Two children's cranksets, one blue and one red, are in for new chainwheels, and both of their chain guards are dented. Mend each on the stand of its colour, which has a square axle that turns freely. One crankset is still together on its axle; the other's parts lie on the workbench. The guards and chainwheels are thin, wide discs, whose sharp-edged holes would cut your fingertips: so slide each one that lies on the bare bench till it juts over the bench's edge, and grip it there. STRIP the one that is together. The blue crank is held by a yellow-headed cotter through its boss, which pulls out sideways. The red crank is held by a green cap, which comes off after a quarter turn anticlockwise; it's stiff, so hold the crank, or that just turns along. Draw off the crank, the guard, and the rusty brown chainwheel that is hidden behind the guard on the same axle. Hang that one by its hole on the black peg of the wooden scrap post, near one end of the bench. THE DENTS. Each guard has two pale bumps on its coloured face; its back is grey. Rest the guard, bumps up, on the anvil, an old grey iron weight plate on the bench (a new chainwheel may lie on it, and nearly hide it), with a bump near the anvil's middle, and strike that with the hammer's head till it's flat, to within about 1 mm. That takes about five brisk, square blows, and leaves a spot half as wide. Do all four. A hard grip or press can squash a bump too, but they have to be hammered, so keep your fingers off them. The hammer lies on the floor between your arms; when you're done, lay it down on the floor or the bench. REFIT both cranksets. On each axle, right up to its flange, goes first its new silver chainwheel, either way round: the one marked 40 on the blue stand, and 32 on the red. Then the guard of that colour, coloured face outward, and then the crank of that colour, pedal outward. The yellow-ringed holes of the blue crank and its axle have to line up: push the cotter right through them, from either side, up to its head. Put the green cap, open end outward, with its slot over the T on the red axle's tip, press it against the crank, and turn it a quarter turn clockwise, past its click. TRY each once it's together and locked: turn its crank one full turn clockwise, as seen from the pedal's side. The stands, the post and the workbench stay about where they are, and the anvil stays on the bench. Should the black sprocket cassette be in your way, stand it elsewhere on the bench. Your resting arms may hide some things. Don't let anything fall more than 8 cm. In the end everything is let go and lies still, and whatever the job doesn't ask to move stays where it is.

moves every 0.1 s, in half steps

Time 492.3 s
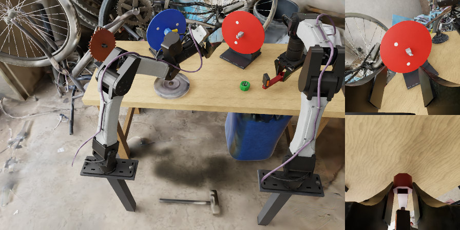C552 R602694442514598513550505413032 L534658464587474542550542424059

R496476485492500501490
R495494482489500502490
R496496488492500501490
R497496493
R498496496
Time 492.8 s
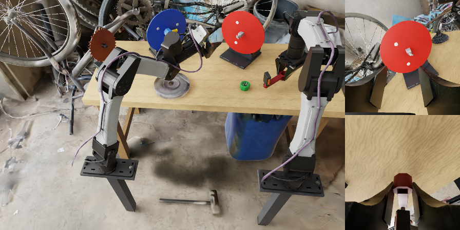C552 R602692440513599511550503413032 L534658464587474542550542424059

hold
hold
R498508499
R498510499
R499510502
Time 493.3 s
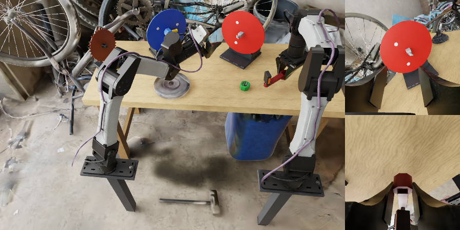C552 R602691439513599510550502413032 L534658464587474542550542424059

R500510503
R500508503
R502504501
hold
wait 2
R495478511506496487490 L491492520500506507500
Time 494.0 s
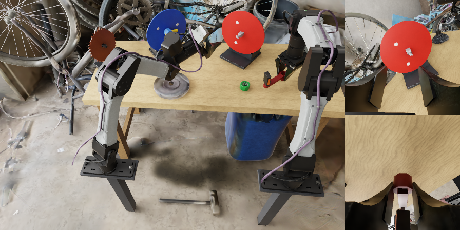C552 R602692439513599509550501413032 L534658464587474542550542424059

R491454520512492476490 L479484539502514514500
R487428535520488455490 L469470564504526525500
R486412541524484439490 L456466586506534533500
R487418542529486425490 L458486588500540542500
R496426541533488418490 L467522577493546549500
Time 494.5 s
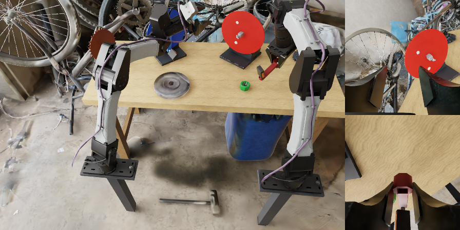C552 R594680447535591524561498421032 L525641480593478528536555424059

R491426540540490416490 L482556553487544547500
R484412543552488417490 L487572535482538543500
R457392540565484419490 L496580512480528532500
R436374538573482422490 L500572500479518522500
R410382554581484430490 L501562496482512514500
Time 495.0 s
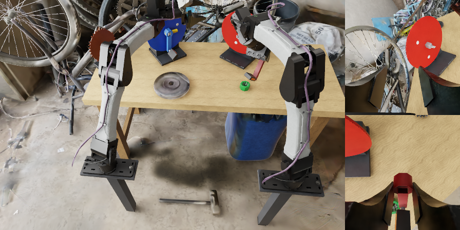C552 R580674452561561551572484432032 L523643486599495513513557419059

R393398569585486438490 L500548500487508511500
R389434581586494451490 L499540504490504507500
R388454585585502462490 L499534509493502507500
R417464593579512475490 L499530509494502505500
R435482596573520483490 L497520508
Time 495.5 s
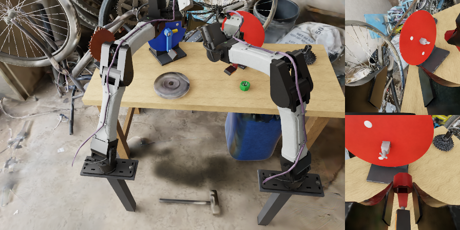C552 R558670466562521575578489438032 L523648486599499510509554416059

R464492582559520490490 L495508504
R487492564548520495490 L496496502
R508482545539518501490 L498490499
R526468528531516505490 L501492498
R526454511524514507490 L501494498
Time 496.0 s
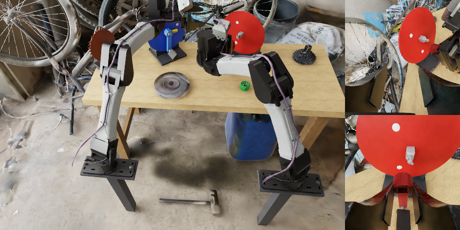C552 R553675478565505576576493435032 L522649486599500510508553416059

R528454502523514509490 L501494498
R522462501519512508490 L501494498
R515470496517510507490 L501494498
R515474496514510508490 L501494498
R515476496514510508490 L501494498
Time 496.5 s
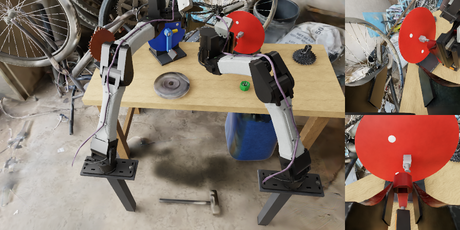C552 R555672478567502574574497433032 L522649486599500510508553416059

R512480496513508506490 L501496498
R510482500511506505490 L501496498
R506488499507502505490 L501496498
R502494501 L501496498
L501496498
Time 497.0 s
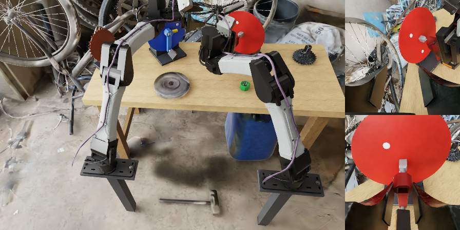C552 R556670478569500572572501431032 L522649486599500510508553416059

L500496500
L500496500
L501496498
L501496498
L501496498
hold
R498496499 L500496500
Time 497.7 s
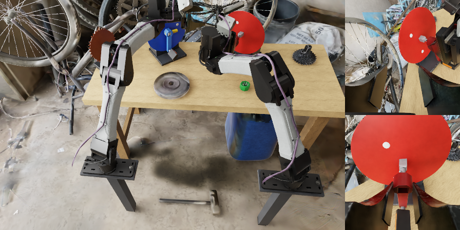C552 R556670478569501572572501431032 L522649486599500510508553416059

R498496499 L500496500
R498494499 L500496500
R500494500 L500496500
R500494500
R500494500
R500494500
R500494500
R502492501
R503492502
R503492502
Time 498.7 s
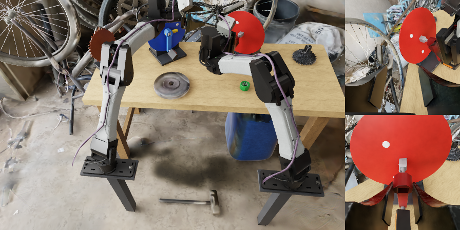C552 R557670478569501572572501430032 L522649486599500510509554416059

R503492502
R500492503
R499492502
R499492502
R499494502
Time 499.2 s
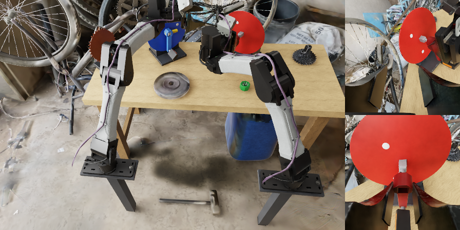C552 R557670478570501572572501430032 L522649486599500510509554416059

R500496500
R500496500
hold
R500496500
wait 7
R502502501
R503504502
R508504506
R510502510501498498490
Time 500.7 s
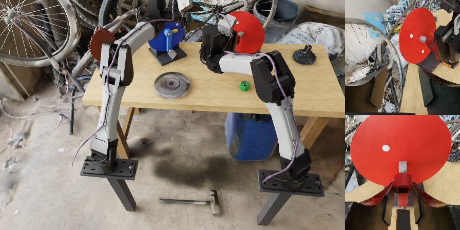C552 R557669479569501572572501431032 L522649486599500510509554416059

R511504513
R511502515501496498490
R509504511
R509502511
R510502510
